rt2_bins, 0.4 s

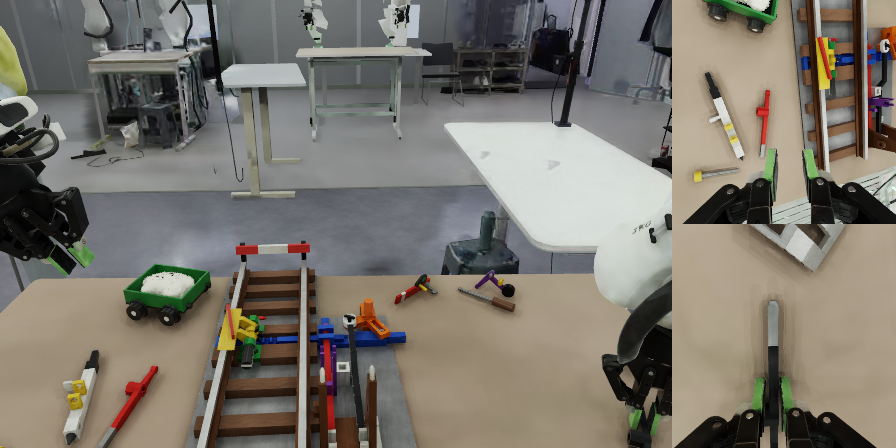R 392 -447 19, -5 2 -100, -39 -92 0, 12. L 451 314 239, 20 -39 -90, 0 -92 40, 22. Camera -108 -34 557, 90 1 -43, 1 -100 -1

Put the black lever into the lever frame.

0 128 130 138 128 127 130 255 130 122 131 122 128 122 186
